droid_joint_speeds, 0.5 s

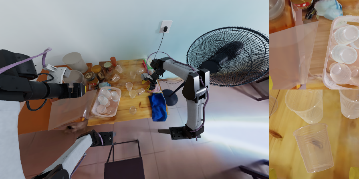R joints 20 134 112 -76 -44 -85, 360 -55 91, -34 62 -71, 94 28 -20, 73. L joints 18 68 84 -80 9 17, 239 363 288, 46 -1 -89, -1 -100 1, 93. Camera 46 73 638, 46 -6 -89, -6 -100 3

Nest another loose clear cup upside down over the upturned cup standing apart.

[0.09, 0.06, -0.18, 0.27, -0.01, 0.04, 0.22, 0.00, 0.00, 0.00, 0.00, 0.00, 0.00, 0.00]
